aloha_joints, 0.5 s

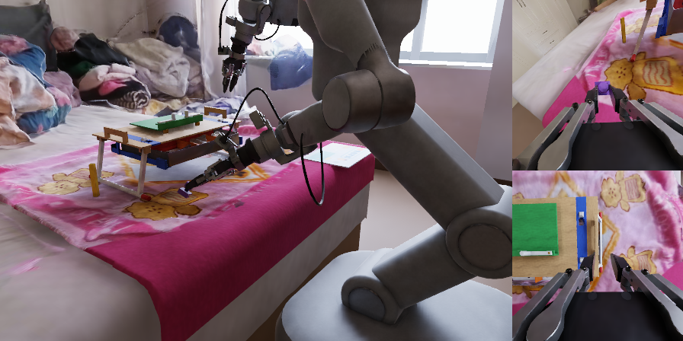R joints 9 47 -48 102 141 -30 78, 547 -137 256, 35 0 -94, 0 -100 0, 31. L joints 101 -67 -2 -114 -18 6 -68, 260 316 93, 65 57 -49, 49 -82 -30, 19. Camera -461 948 466, 59 -73 -33, -78 -63 0
[1.762, -1.167, -0.030, -1.990, -0.313, 0.098, -1.193, 0.19, 0.160, 0.822, -0.835, 1.778, 2.459, -0.532, 1.354, 0.31]

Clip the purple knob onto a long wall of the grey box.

[1.720, -1.087, 0.059, -1.852, -0.031, 0.092, -1.151, 0.00, 0.160, 0.822, -0.835, 1.778, 2.459, -0.532, 1.354, 0.32]
